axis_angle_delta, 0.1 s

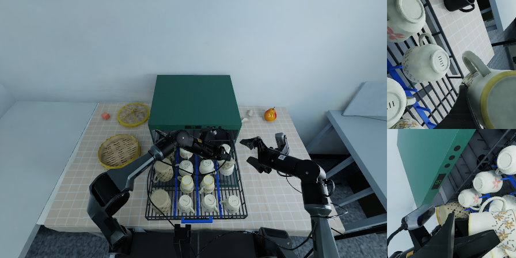R 256 -195 327, 63 54 -56, -36 -43 -82, 84. L 261 -110 267, 2 -79 -62, -40 -57 71, 56. Camera -97 12 897, 62 0 -78, 2 -100 2

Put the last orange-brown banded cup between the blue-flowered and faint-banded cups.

right position: -0.4 -5.3 -0.6; rotation: -0.92 -0.40 -0.02 26.3; gripper: 8.5
left position: -2.9 -2.0 -3.7; rotation: 0.48 -0.65 -0.58 27.8; gripper: 4.4
